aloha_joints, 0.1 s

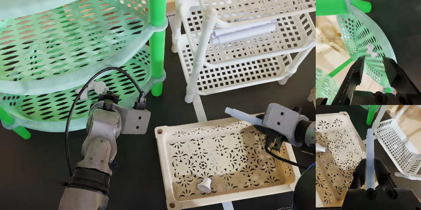R joints -29 -58 20 -51 54 70 -4, 248 -80 120, 56 48 -67, 79 -55 26, 16. L joints -45 79 -37 -3 22 4 -51, 351 244 146, 61 -3 -79, -72 40 -57, 40. Camera 41 207 848, 37 -9 -92, -22 -98 1
[-0.792, 1.381, -0.638, -0.052, 0.385, 0.064, -0.895, 0.48, -0.507, -1.012, 0.342, -0.887, 0.940, 1.215, -0.074, 0.20]

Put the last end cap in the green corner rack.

[-0.771, 1.413, -0.608, -0.190, 0.275, 0.119, -0.990, 0.49, -0.588, -1.094, 0.369, -0.905, 0.869, 1.170, 0.009, 0.00]
